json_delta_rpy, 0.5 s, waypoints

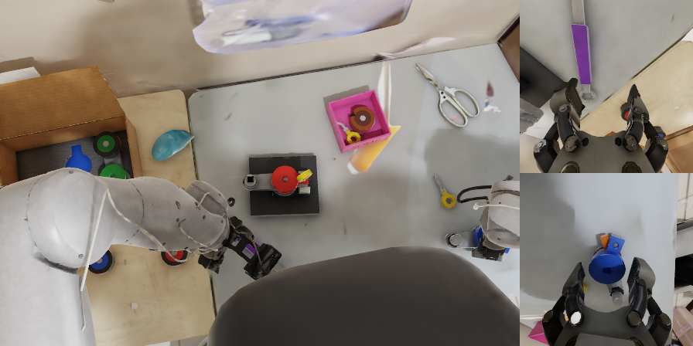R 220 -458 24, -9 -24 -97, -94 34 0, 79. L 277 86 46, -18 -15 -97, -70 71 2, 79. Camera 183 36 1088, 23 -4 -97, -16 -99 0

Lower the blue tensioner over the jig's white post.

{"right": {"position": {"x": 0.4, "y": 0.8, "z": -2.6}, "rotation": {"roll": 0.3, "pitch": 0.1, "yaw": 0.0}, "grip": 0.22}, "left": {"position": {"x": 8.2, "y": 56.4, "z": 5.5}, "rotation": {"roll": 4.6, "pitch": -4.7, "yaw": 3.1}, "grip": 0.67}}
